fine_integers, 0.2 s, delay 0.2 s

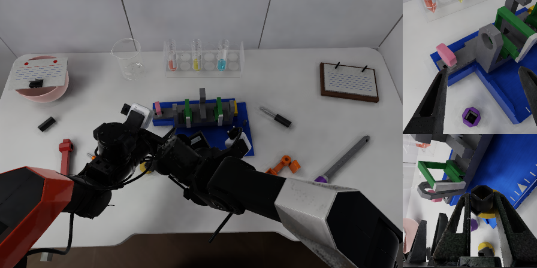R 352 12 103, 78 2 -63, -55 -48 -69, 20. L 398 112 105, 82 -45 -36, -48 -88 0, 67. Camera 68 17 696, 46 -1 -89, -1 -100 0
35213,1243,10262,-21442,12596,-10092,2045,39829,11191,10539,23013,-5930,15878,6692

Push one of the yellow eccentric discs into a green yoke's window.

37606,1030,12002,-19429,14521,-7441,975,39831,11193,10554,23002,-5929,15885,6675
